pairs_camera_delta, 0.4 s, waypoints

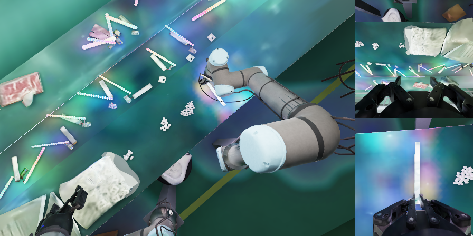R 174 -214 1052, 0 12 99, -82 57 -7, 15. L -360 259 597, -31 -27 91, -78 62 -9, 88. Camera 1059, 0 -12 -99

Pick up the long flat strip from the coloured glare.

R: position x=-147 y=+86 z=-11 rotation rx=+0.1 ry=+1.1 rz=+9.5 grip=-15
